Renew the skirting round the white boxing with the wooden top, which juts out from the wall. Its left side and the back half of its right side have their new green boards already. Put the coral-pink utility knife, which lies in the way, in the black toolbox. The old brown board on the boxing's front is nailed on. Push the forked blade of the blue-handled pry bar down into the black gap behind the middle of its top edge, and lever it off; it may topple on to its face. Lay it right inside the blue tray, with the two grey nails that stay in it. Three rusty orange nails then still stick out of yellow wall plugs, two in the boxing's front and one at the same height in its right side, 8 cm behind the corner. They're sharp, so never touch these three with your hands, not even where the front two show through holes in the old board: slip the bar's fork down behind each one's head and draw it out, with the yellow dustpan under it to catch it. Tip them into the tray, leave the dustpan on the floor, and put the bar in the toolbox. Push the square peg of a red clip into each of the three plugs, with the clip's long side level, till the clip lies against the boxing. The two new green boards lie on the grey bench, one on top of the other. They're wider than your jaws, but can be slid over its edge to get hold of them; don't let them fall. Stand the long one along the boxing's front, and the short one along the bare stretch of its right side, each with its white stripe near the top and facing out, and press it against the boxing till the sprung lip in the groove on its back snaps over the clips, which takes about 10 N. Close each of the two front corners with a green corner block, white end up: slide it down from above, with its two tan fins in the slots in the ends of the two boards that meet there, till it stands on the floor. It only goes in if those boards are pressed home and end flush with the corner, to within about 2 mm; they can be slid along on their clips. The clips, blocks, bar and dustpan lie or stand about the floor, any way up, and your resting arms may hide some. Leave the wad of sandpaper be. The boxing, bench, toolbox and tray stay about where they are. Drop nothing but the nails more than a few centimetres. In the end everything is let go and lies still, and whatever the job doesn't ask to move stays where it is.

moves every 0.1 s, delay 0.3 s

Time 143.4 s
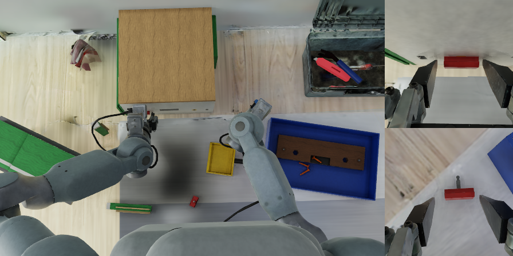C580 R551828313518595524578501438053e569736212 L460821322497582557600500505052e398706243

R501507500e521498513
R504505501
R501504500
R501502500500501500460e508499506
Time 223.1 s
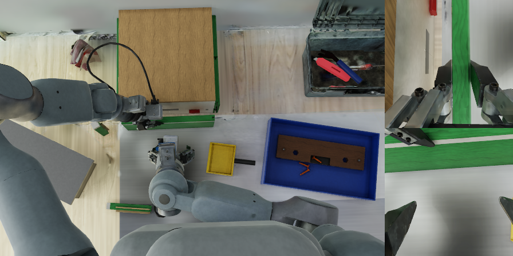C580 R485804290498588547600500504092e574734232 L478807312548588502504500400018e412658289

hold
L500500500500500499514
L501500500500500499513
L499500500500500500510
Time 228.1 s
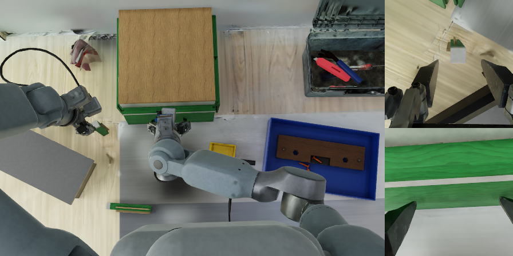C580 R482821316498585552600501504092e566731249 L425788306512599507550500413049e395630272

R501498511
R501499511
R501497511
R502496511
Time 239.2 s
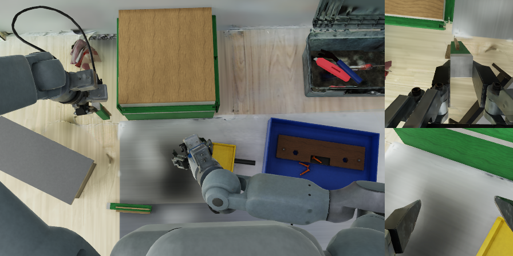C580 R495801290468582548587505549082e607721241 L434770315514599501512500401022e404616275

R486514475501481501493 L502500500
R486514475501481501495 L502500500
R487514476502481500493 L502500500
R486513476502481501495 L502500500
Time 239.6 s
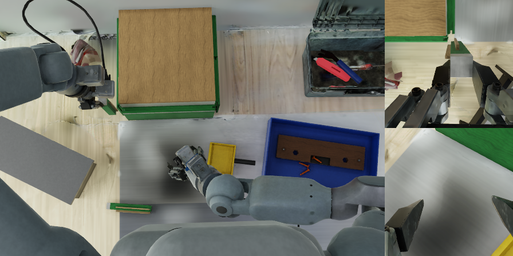C580 R488804282456580540573506568077e608719245 L438765317514599501504500400022e407612276

R485513475501481501493
R485514476501481501495
R484513476502481501493
R485513477502482501495
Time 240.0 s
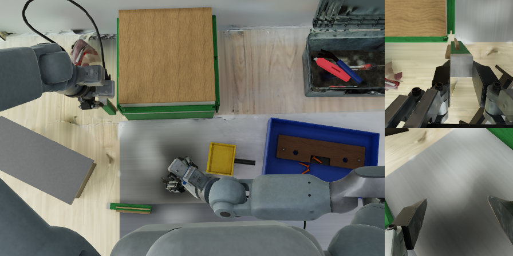C580 R481809271444578528551506586069e607717251 L439765317515599501504500400022e407612276

R485513476502481501493
R485514477502481501495
R485514478502481501500
R485514477502481501500
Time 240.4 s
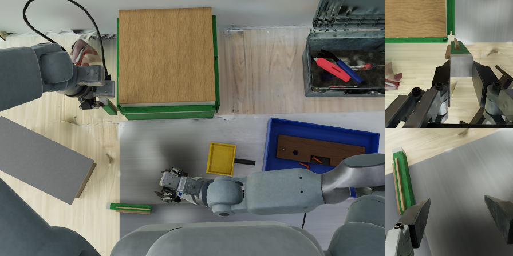C580 R473813260436575513526505597062e603716258 L439765317515599501504500400022e407612276

R487513480502483501500e481503509
R490512484502486500500e484503506
R493510488501489500500
R496506493500494500500
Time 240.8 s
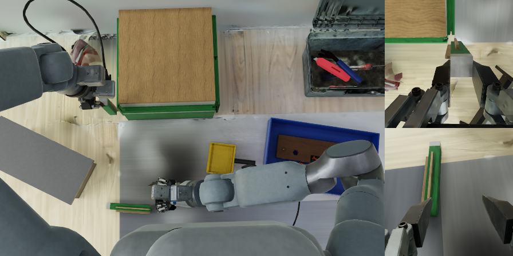C580 R465817250432573496498503600059e595716264 L439765317515599501504500400022e407612276

R499506496501495500500
R497506493501494500500
R496506493501494500500
R498505495500495500500
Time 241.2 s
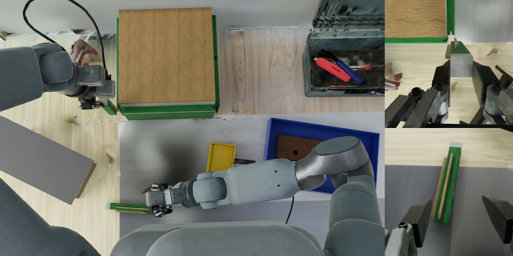C580 R461819245432572488484501599059e589717266 L439765317515599501504500400022e407612276

R500505497500496499500
R499505498501497500500e497503497
R498504496501496500500e498504495
R499504496500497500500
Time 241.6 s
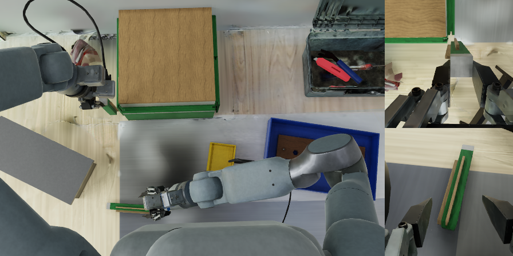C580 R459820242432572483477501597059e586717268 L439765317515599501504500400022e407612276

R498503499
R500503500
R501502500
R502501501
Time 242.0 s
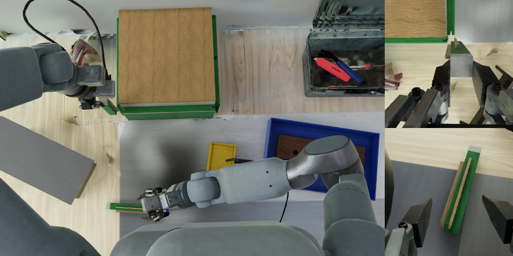C580 R458821240433571481472500596059e585718267 L439765317515599501504500400022e407612276

R502501501
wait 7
L502502502
L505505504
L506506507
L505506508
L502509505
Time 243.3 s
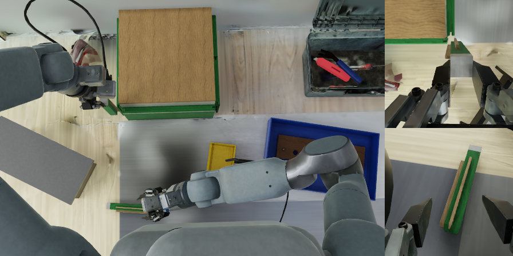C580 R458822240433572480472500596059e584718267 L440766317515599501503500400022e407613276

L500512502
L499513500
L499513501
L499523502
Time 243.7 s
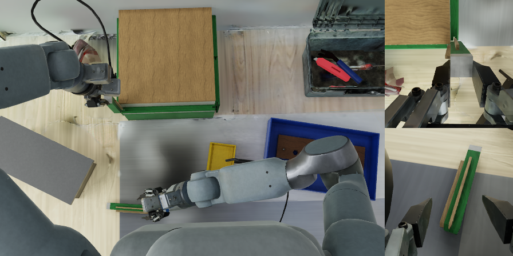C580 R458822240433572480472500596059e584718267 L442769319515599501503500400022e409616279

L500533501
L500524500
L499523500
L499530502
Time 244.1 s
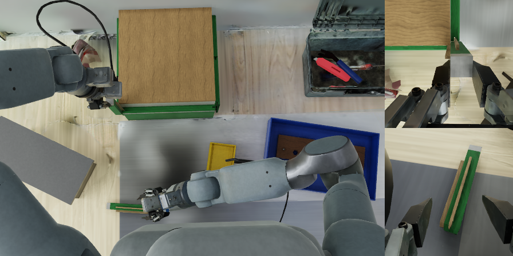C580 R458822240433572480472500596059e584718267 L441777319515599501504500400022e409621282

L499524500
L499520500
L500521502
L499522500
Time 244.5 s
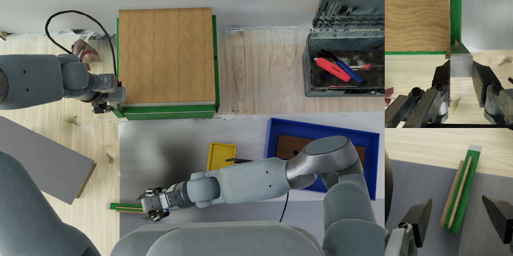C580 R458822240433572480472500596059e584718267 L442788319515599501504500400022e411630286

L499514501
L499511502
L500511502
L500510501
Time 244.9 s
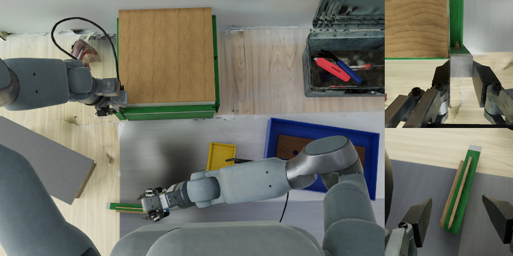C580 R458822240433572480472500596059e584718267 L442795318515599501503500400022e413637289

L500508502
L500506502
L500506502
L500505502
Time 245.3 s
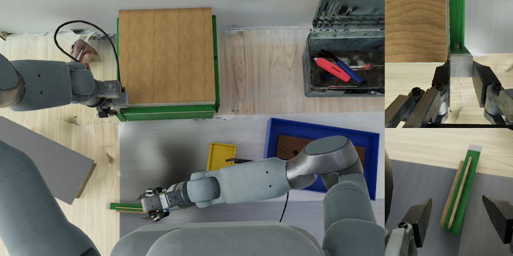C580 R458822240433572480472500596059e584718267 L442800318515599501503500400022e413640290

L499501502
L499499501
hold
hold
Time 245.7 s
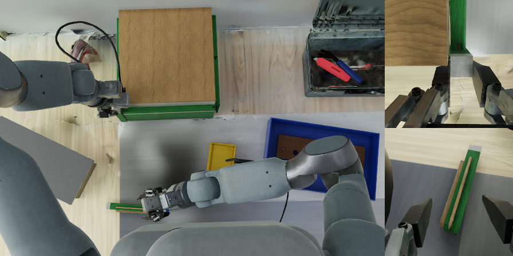C580 R458822240433572480472500596059e584718267 L442801319515599500503500400022e414642290

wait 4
L499500501500500500515
L500500501500500500515
L500500501500500500513
hold
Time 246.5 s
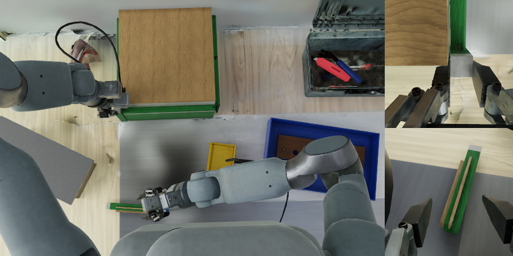C580 R458822240433572480472500596059e584718267 L442801319515599501503500400022e414642290

hold
hold
hold
hold
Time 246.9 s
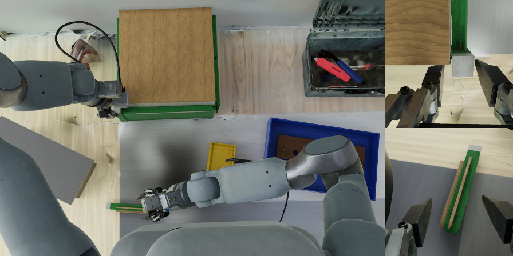C580 R458822240433572480472500596059e584719266 L442801319515599501504500400035e414642290

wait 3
R499513498
R499525495
R500528496
R501524499
R500513511500499499488e496506492
R500505516500499499488e500503495
R497499517500502501492
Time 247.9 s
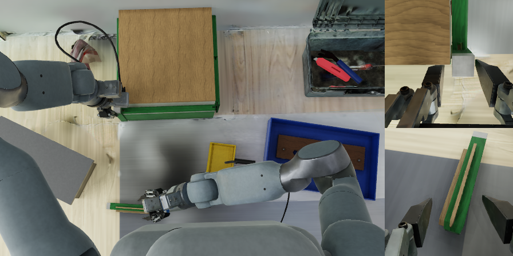C580 R458830240433571481472500596059e581721264 L442801319515599501503500400035e414642290

R498500513500501500488
R498500511500500500490
R496499512500500500493
R497499509
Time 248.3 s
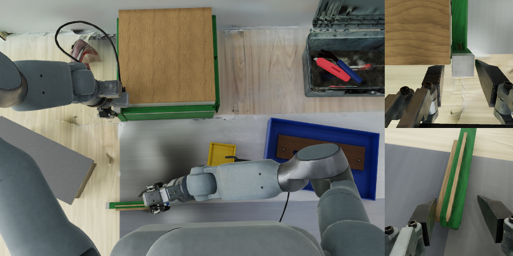C580 R458832244434572480471500596046e580722263 L442801319515599501503500400035e414642290

R496499508e500502496
R497499506e501503494
R498499502500501501461
R500500500500501500461
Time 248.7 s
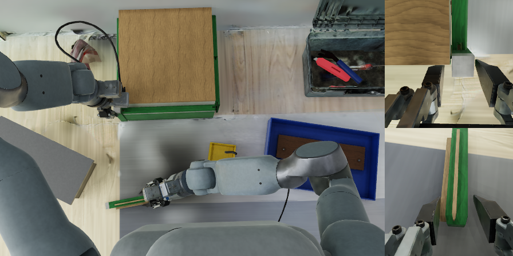C580 R458832248434572479471500596039e579721264 L442801319515599501503500400035e414642290

R499500500500501500472
R499500500500500500472
R499500500500500500472
R500496500
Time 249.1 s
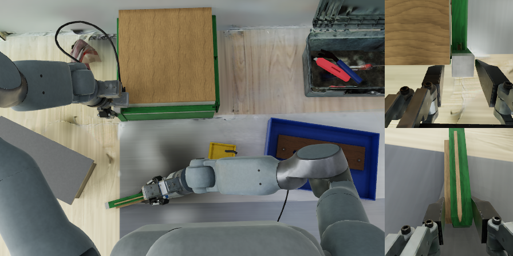C580 R457832249434572480471500596028e580722263 L442801319515599501503500400035e414642290

R500492500
R499493500
R497495501
R498497501
R498498501
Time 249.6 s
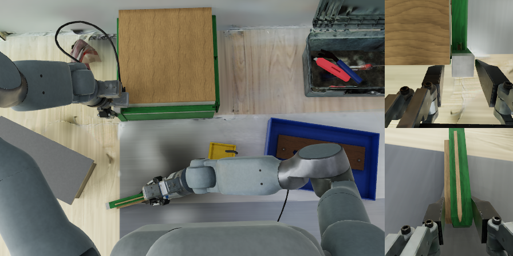C580 R458831249434572480471500596028e580722263 L442801319515599501503500400035e414642290

hold
hold
hold
R510482501497500501490 L499476497501501499500
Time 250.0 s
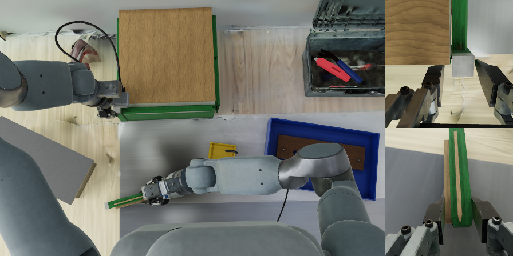C580 R458830249434572480471500596028e582721263 L442801319515599501503500400035e413640289

R521464501495500501490 L497453495501501498500
R534461503492500502490 L499449491505504492500
R538463500489499503490 L504456486508508487500
R538472502491499502490e540484495 L507472476506507488500
R531476503493500502490e533487492 L513481477506505490500
R527477499493500502490 L516486474506505490500
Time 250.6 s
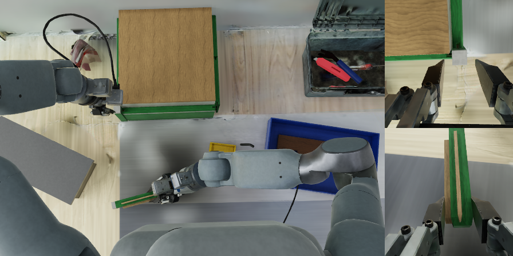C580 R468818249432569473471509595028e593716265 L442785317523597505498506400035e407629283

R528478499493500502490 L516487473506506490506
R528478502493500502490 L516488474505506490506
R530478501493500501490 L517488475505505490505
R529478502493500501490 L516488475506505491500
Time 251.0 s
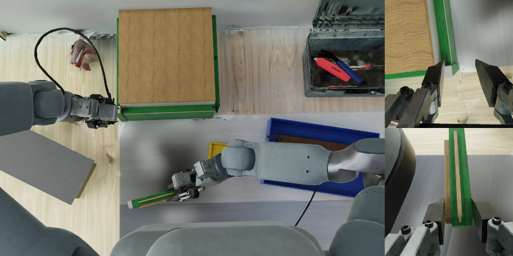C580 R482808250431563465471520594028e607709264 L447777309539591512490517402036e397624272

R529478501493499502490 L516488474506505490500
R529479502493499502490e521488488 L517488474505505490500
R530480502493500501490e520488487 L516489475505505490500e488505485
R529479501493501501490 L517488476506505490500
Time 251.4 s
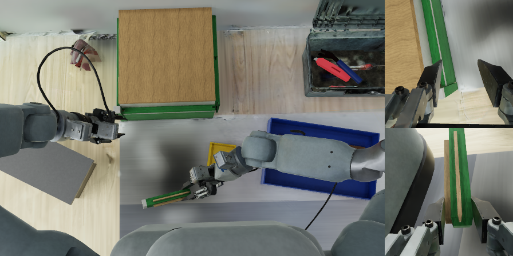C580 R494799250430558459470529591028e617702262 L454772299553584516485528405041e390625265

R529479500493500501490 L515490475505505491500
R529479502493499501490 L517489475505505490506
R529478503493499501490 L517489476506505490506
R529478503493500501490 L517490475505505490500
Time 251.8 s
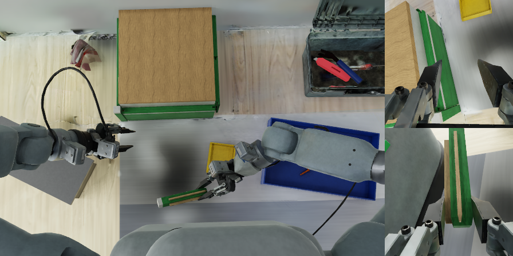C580 R506791250429552453470538587028e625696258 L461767290565574518481538410041e384627258

R527477504493500501490e513489488 L518490475505505490500
R524474504493500502490e512490488 L518490476506505490500
R522473506493501502490 L519490477506505490500
R519472506493500501490 L520491478506506490500
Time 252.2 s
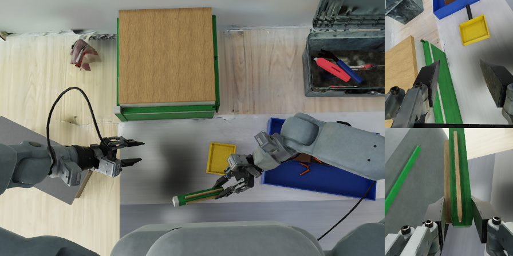C580 R518781251428545447468547582028e631689255 L468762280577562518480549415046e380632251

R514469509493500501490 L521491478506506490500
R511467509493500501490 L519493479505505490500
R507481506496500500490 L521493477506505489500
R502494502 L521494477506506489500
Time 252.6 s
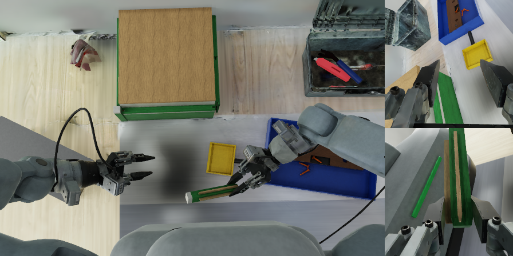C580 R526769253427537443467555577028e635685252 L476758270586548515480560422046e376639246

R500499498 L518496480505505491500e507518518
R501499498 L510499490503503496500e507509517
L508500490502502497500
L509498490503502495500
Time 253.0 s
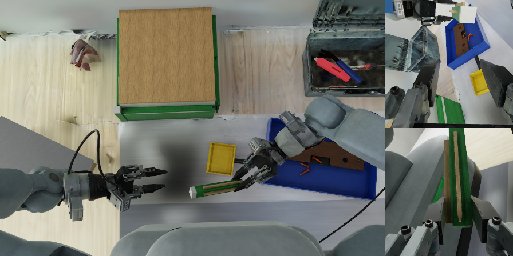C580 R528763256427534441468558574028e636682252 L485755261594533511484569430046e376648247

L509498489502503496500
L508499492502502497500e509506517
Re499496506 L507498494502502497500e510505518
Re499496507 L504500491501502498500
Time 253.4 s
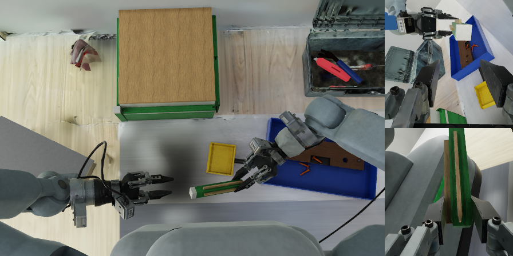C580 R528763255427534441467558574028e636682252 L489754257596527509486573433046e379652253

L503500494502501498500
L504499495e507504511
L504499496501501498500e509503514
L503499495501502498500
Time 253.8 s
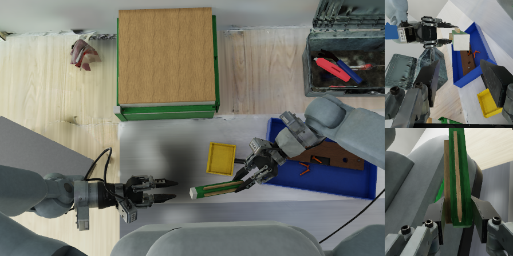C580 R529763255427534441467559574028e636681253 L492753254597522507487575435046e382654258

L501501496
hold
hold
hold
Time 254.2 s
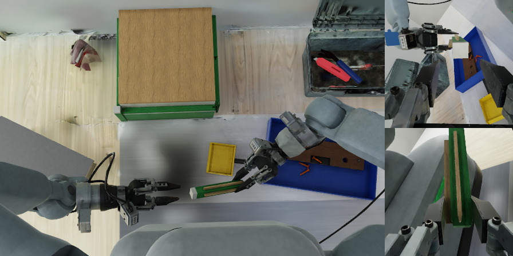C580 R529763255427534441467559574028e636681253 L493753253598520506488576437046e384656261

hold
L510503501499500500500
L518505501498499500500
L519504500498499500500
L511501498e514504518
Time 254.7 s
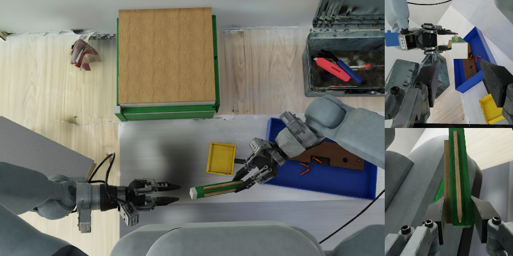C580 R529763255427534441467559574028e636681253 L494753253598520506488576437046e384656262

L510500499e516502520
L509502498
L509502499
L506501499
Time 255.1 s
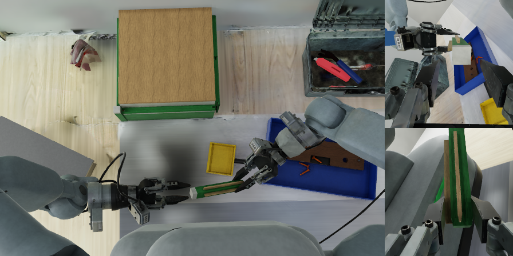C580 R529763255427534441467559574028e636681253 L500755254598520507489576435046e389659267

L505500500e511501513
L506501500e514501516
L506501498
L505501499
